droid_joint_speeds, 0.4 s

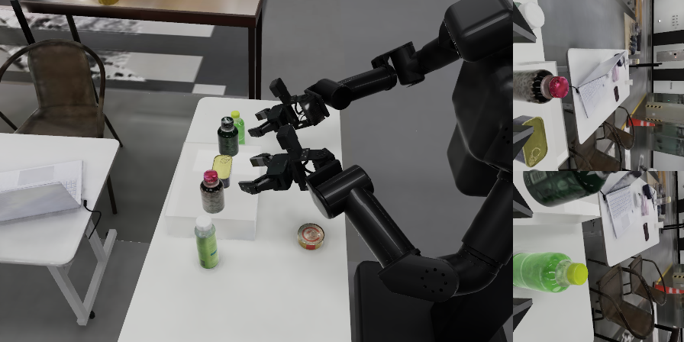R joints -21 -40 37 -95 -61 18 -42, 586 -280 132, 86 -15 -48, -17 -99 0, 81. L joints -31 35 -46 -113 62 29 48, 567 79 258, 92 -18 -35, -19 -98 0, 84. Camera 461 865 1050, 7 -71 -70, -99 -10 0

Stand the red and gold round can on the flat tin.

[0.10, 0.00, 0.09, -0.27, -0.03, 0.11, -0.16, 0.24, 0.12, 0.17, 0.06, -0.15, 0.04, -0.05, 0.02, 0.21]
